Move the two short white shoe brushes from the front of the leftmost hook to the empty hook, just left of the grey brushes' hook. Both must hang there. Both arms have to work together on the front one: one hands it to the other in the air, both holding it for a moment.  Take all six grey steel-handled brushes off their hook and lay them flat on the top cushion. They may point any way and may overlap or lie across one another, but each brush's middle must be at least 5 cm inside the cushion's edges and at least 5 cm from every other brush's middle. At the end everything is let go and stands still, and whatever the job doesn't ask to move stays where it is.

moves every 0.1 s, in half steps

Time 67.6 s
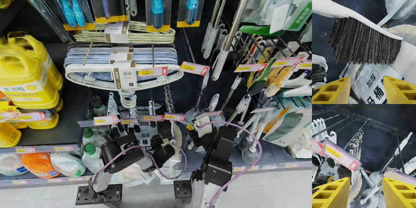C555 R541665344474535590590476536043 L508738360512546588550574455043

L558378538540444352500
L549374534538446342500
L542368531538448330500
L539392523532462364500
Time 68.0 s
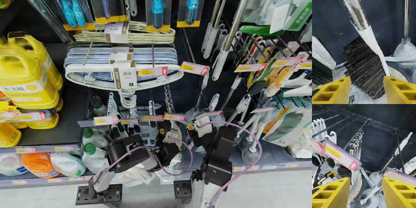C555 R541665344474535590590476536043 L516724366509521597596523486043

L538422517523476404500
L526448507516488442500
L516462501512492463500
L510466498509494474500
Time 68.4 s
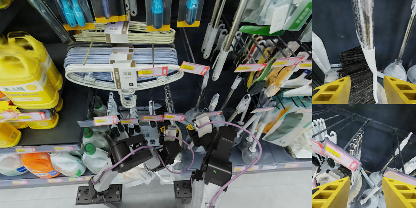C555 R541665344474535590590476536043 L518720368506514599600500493043

L510468498508496478500
L512470498509498480500
L512470498509498482500
L510474500507498484500
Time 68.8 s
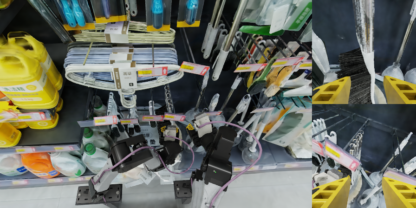C555 R541665344474535590590476536043 L519717368506511599600495494043

L506482501504498489500
L502492500501498494500
hold
hold
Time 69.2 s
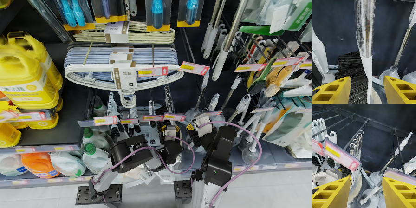C555 R541665344474535590590476536043 L520716368506510599599491495043

hold
hold
L494506521498486509500
L489514541497472515500
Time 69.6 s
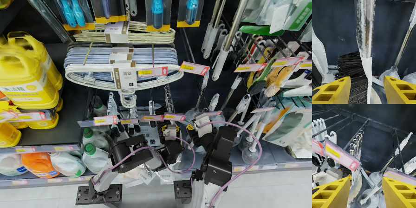C555 R541665344474535590590476536043 L521715369503509600600490498043

L491516561495462517500
L486526570494460521500
L480524571495470515500
L481518562498482509500
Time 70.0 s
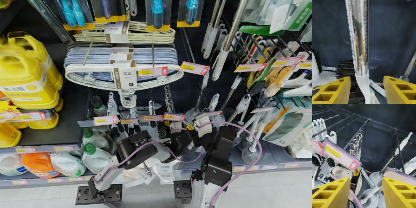C555 R541665344474535590590476536043 L523715379488509599599493513043

L483516538497492507500
L488512521497496505500
L492510510497498507500
L493510507497500507500
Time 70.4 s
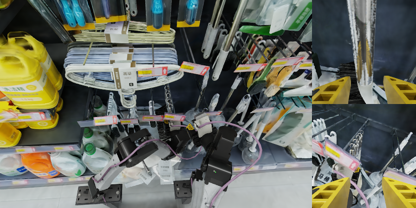C555 R541665344474535590590476536043 L521716381485509598599493516043

L493510507497500505500
L493510507497500505500
L495510507497500505500
L495508507
L499508504
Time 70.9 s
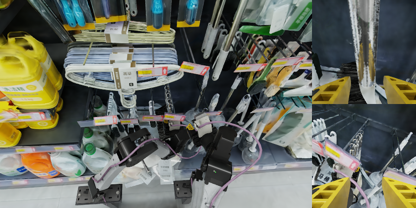C555 R541665344474535590590476536043 L520716382485510598599494516043

L500506502
hold
hold
hold
hold
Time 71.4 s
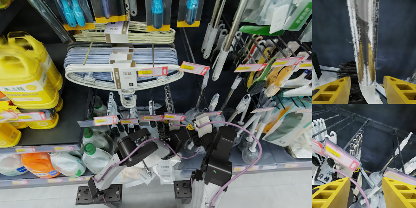C555 R541665344474535590590476536043 L521717382485510598599495516043

L500498500500500500460
L500498500500498500460
L500498500500498500477
L500498500500500500479
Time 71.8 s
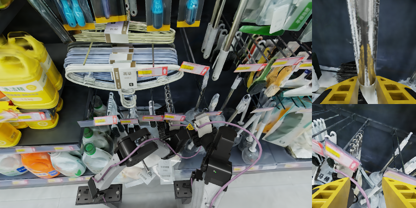C555 R541665344474535590590476536043 L521717382485510598599495516021

L500498500500500500479
L500498498500500500479
L501496494500500498490
L504492489499500496490
L510492476497508492490
L516490465494514489490
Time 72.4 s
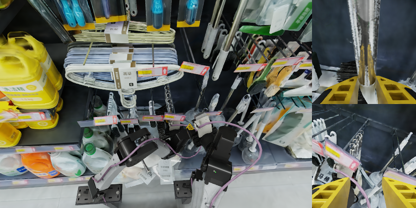C555 R541665344474535590590476536043 L521717382485511598599494516021

L518490454491520485490
L520490443491524483490
L520488441491524485490
L518486442491524485490
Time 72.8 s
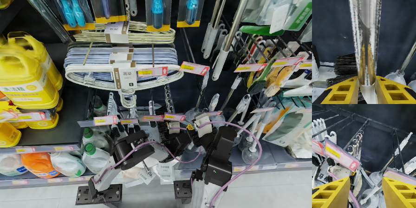C555 R541665344474535590590476536043 L523717376495516599599490507021

L517482446492520487490
L515478446494518489490
L513476447494516489490
L510476445494516489490
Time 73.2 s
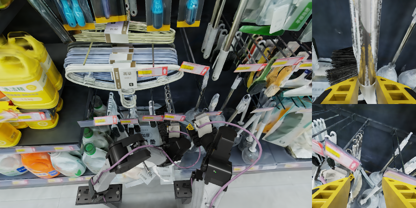C555 R541665344474535590590476536043 L524716369503520598599487499021

L510472445496514489490
L510468445498512488490
L507472460500510490490
L505478473501506494490
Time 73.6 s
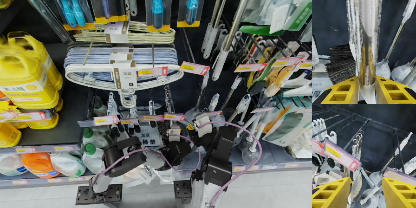C555 R541665344474535590590476536043 L526714363508522597599484495021

L501482482501504496490
L501484486
L501484486
L501484486
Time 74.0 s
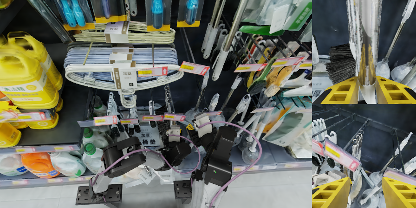C555 R541665344474535590590476536043 L526714362509522597598484494021

L502484487
L501484494
L498486500
L496490503
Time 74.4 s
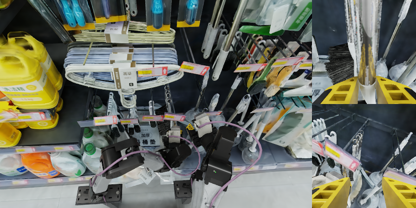C555 R541665344474535590590476536043 L526713361511522597598483493021

L496496503
L497498505
L499498504
L498496502
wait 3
L519504494503522485490
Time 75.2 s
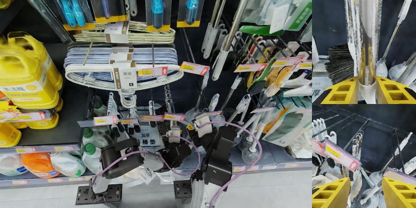C555 R541665344474535590590476536043 L526712361512521597598482492021

L539510489507544472490
L540528462506564477490
L539536446503572483490
L538542432500572520490
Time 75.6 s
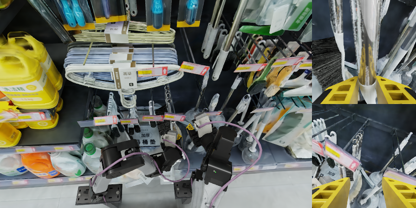C555 R541665344474535590590476536043 L528717355538520591591474468021

L541540425498570555490
L546514430500568587490
L539494436504566609490
L531494437503570613490
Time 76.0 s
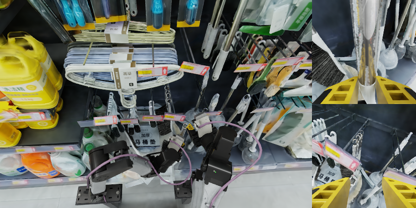C555 R541665344474535590590476536043 L533715347553535578582505442021

L519512438497574614490
L488564435480576611490
L467602433467576608490
L443632435454574602490
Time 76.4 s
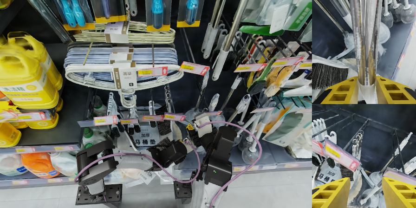C555 R541665344474535590590476536043 L535717339553563556549531419021

L427644444446568595490
L413658459446568593490
L402670465446570593490
L391666483452578594490
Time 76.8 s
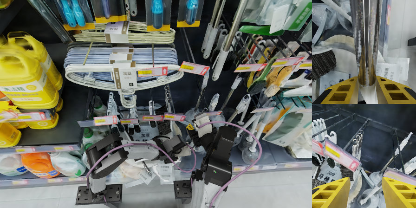C555 R541665344474535590590476536043 L524738338530591527511525404021

L386650497460584591490
L388624508467594585490
L388606512470600583490
L391586514470604579490
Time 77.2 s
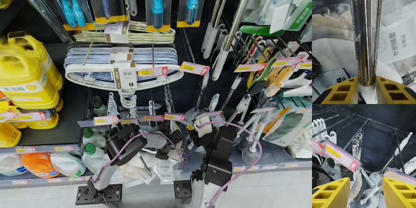C555 R541665344474535590590476536043 L511757343500600510465509407021

L389574516467606577490
L384564513461604574490
L382558512453602574490
L398556507454582561490
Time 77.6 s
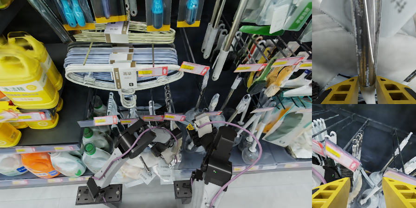C555 R541665344474535590590476536043 L501767351475597507427486433021

L411554504458564550490
L433552492468534534490
L452554484476510525490
L461538477481500520490
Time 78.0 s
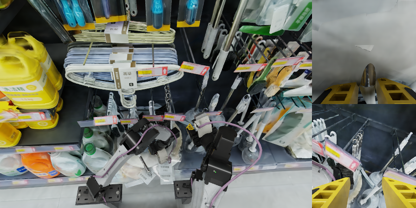C555 R541665344474535590590476536043 L496774354466594505419474448021

L465526474483498517490
L463518474485498517490
L462518472485498517490
L462518472485498517490
L462518472485498517490
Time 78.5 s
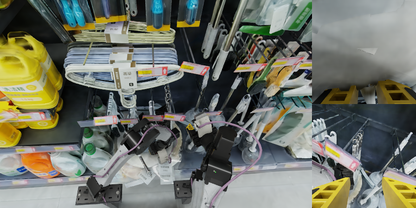C555 R541665344474535590590476536043 L496775354466594504419473448021

L464514472485498517490
L465512474486498515490
L467508474488498514490
L471504477490500512490
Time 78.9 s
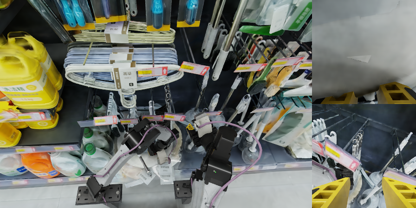C555 R541665344474535590590476536043 L494776353462593500421468448021

L478500482491500508490
L485500486495500505490
L490500492
L497500496
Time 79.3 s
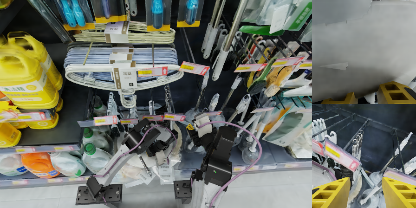C555 R541665344474535590590476536043 L492776351459591498422464449021

hold
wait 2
L502500502500500500519
L502500502500500500519
L504500501500500498517
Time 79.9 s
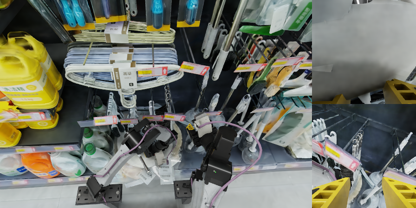C555 R541665344474535590590476536043 L490776350457590497423461450038

L512504508503500493500
L514504508503500493500
L512504508503500495500
L523482494506496497500
L537460481506492497500
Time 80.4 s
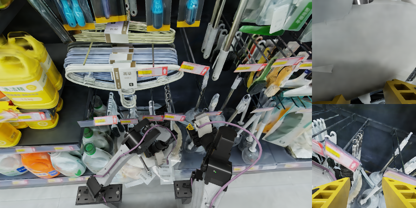C555 R541665344474535590590476536043 L490776350457590497423462449038

L562446519547474481500
L586432559587458466500
L598410582612442447500
L604392601626432432500
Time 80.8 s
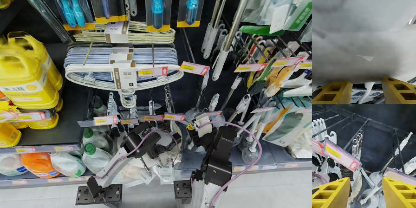C555 R541665344474535590590476536043 L497771353465591520432489428038

L599384596621426419500
L594380590616424410500
L588376579608426401500
L585370574602426392500
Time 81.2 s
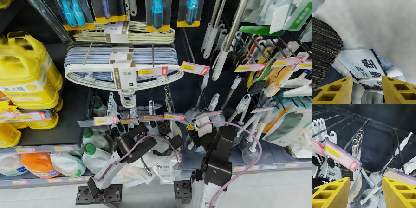C555 R541665344474535590590476536043 L504760361480581556464547419038

L579364567594428383505
L577356563589430376505
L574352558584434369500
L568348550579438364500
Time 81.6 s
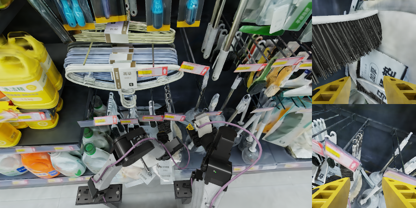C555 R541665344474535590590476536043 L509750367492562578518578440043

L563344543575442356500
L558338538570444349500
L551338533565450348500
L545340526562456348500
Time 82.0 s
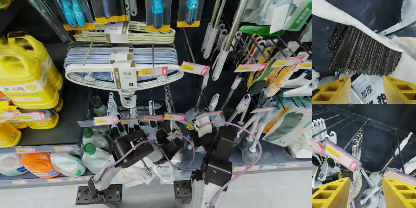C555 R541665344474535590590476536043 L514738372500540592572564472043

L536332520559458337500
L532324517559462324500
L526358509546472361500
L523396502533484404500
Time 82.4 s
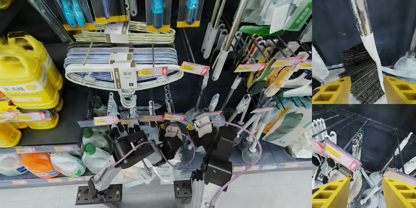C555 R541665344474535590590476536043 L517724375502518598599512496043

L516430497520492443500
L513446495514496465500
L513456495512498475500
L511460496511498480500
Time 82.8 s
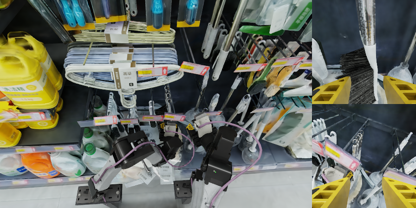C555 R541665344474535590590476536043 L518721375501514599600500499043

L513460495511500480500
L513462494509500482500
L511466496507500484500
L508472499506500489500
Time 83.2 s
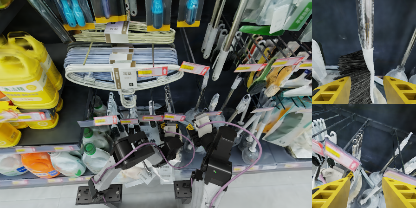C555 R541665344474535590590476536043 L519719374502512599600495499043

L504476501505500493500
L504480501503500495500
L502484502
L502486502
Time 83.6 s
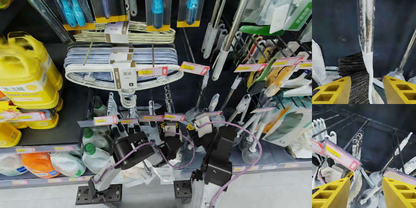C555 R541665344474535590590476536043 L519717374502510599600492499043

L504490501
L502496502
hold
hold
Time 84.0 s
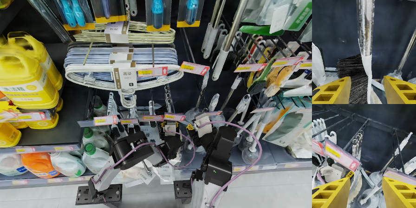C555 R541665344474535590590476536043 L519716374502509600600491499043

hold
L498508523497488505500
L496514545495478507500
L497520570493470507500
L491540583490466512500
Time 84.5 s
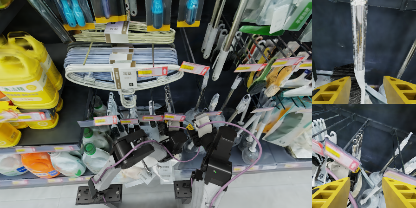C555 R541665344474535590590476536043 L523711381495508600599487506043

L482556577490474514500
L481552562494484509500
L482548534494492509500
L487540519495496507500
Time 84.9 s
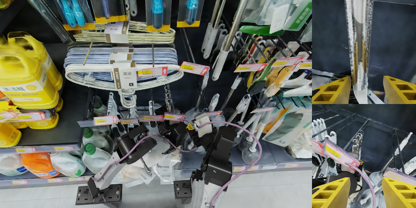C555 R541665344474535590590476536043 L522713389486508599598487515043

L492536510495498507500
L493538507493498507500
L493538507493498507500
L493538507493498507500
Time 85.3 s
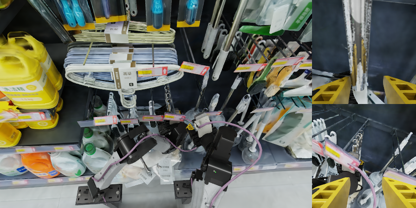C555 R541665344474535590590476536043 L522713390486509599598488515043

L491534506495498507500
L491524504497498505500
L496510503
hold
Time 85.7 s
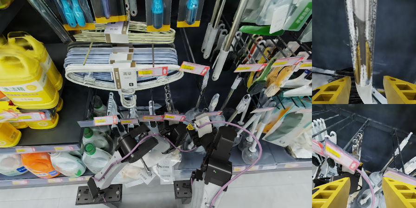C555 R541665344474535590590476536043 L521717390485510598598491516043

hold
hold
L500500500500500500460
L500500498500500500460
L502500500500502500477
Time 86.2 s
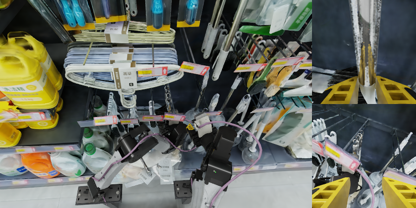C555 R541665344474535590590476536043 L520717390484510598598491517021

L502500500500502500480
L502500500500502500480
L502500498500500500480
L503496495
L504490491499500496490
L516488477500510490490
L526484465501518482490
L530482452500524478490
